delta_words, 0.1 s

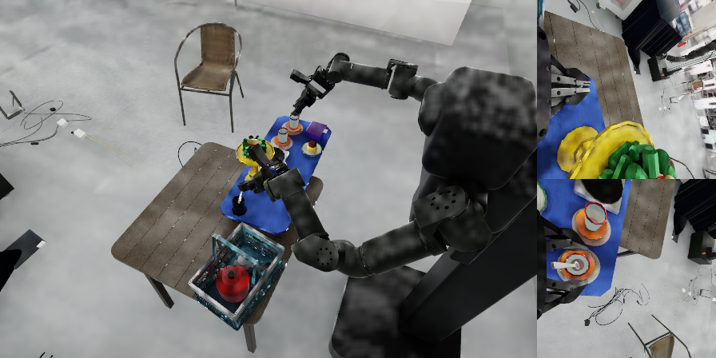R 124 944 1263, -56 82 12, 20 0 98, 49. L -100 932 777, -71 64 29, 53 20 82, 5. Camera 1192, 0 75 66, 100 0 0

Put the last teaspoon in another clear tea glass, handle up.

R right 1 up 4 near 1 open 1 L right 5 up 34 near 2 tipaway 1 tipleft 1 close 5
